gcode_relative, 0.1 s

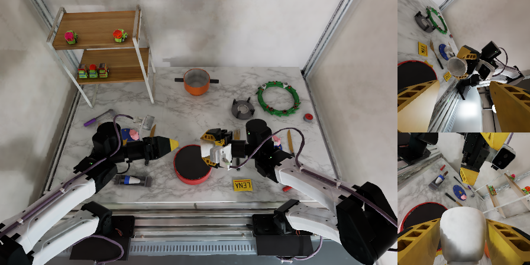R 218 -37 189, 19 94 -28, 69 7 72, 61. L 203 63 239, 25 -95 -17, -42 -27 87, 76. Camera -109 -6 850, 50 -1 -86, -1 -100 1

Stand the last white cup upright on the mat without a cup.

T1 G91 G1 X0.6 Y1.0 Z0.2 A1.4 B-1.9 C1.1 S55.4
T2 G91 G1 X0.2 Y-2.3 Z-2.2 A0.2 B0.3 C-0.1 S77.4
